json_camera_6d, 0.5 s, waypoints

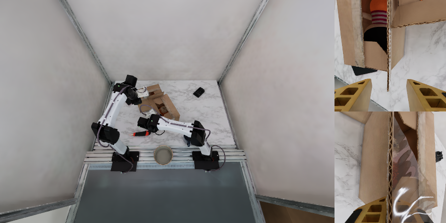R -44 52 890, 19 -24 95, 72 -62 -31, 1. L -213 -94 894, 12 11 99, 36 92 -15, 39. Camera 984, 1 -49 -87
{"right": {"position": [-0.044, 0.052, 0.890], "rotation": [-0.666, -0.744, -0.055, 0.720, -0.622, -0.308], "gripper": 0.001}, "left": {"position": [-0.213, -0.094, 0.894], "rotation": [0.925, -0.373, -0.068, 0.361, 0.921, -0.148], "gripper": 0.039}}

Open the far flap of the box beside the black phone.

{"right": {"position": [0.000, 0.042, 0.887], "rotation": [-0.752, -0.647, -0.126, 0.654, -0.709, -0.265], "gripper": 0.000}, "left": {"position": [-0.209, -0.089, 0.943], "rotation": [0.931, -0.360, -0.065, 0.347, 0.926, -0.147], "gripper": 0.038}}
